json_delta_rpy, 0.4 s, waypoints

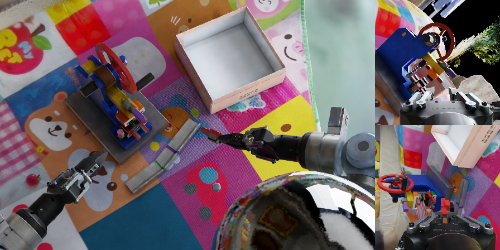R 353 -128 128, 61 64 -47, -32 -34 -88, 10. L 414 118 147, 47 -87 -16, -52 -42 74, 29. Camera 33 93 1113, 35 -15 -92, -40 -92 0

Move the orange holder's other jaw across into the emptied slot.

{"right": {"position": {"x": 1.0, "y": -2.1, "z": -1.9}, "rotation": {"roll": -0.2, "pitch": 0.2, "yaw": -0.3}, "grip": 0.00}, "left": {"position": {"x": -3.6, "y": -49.2, "z": -14.1}, "rotation": {"roll": -15.2, "pitch": 16.8, "yaw": 9.6}, "grip": 0.29}}
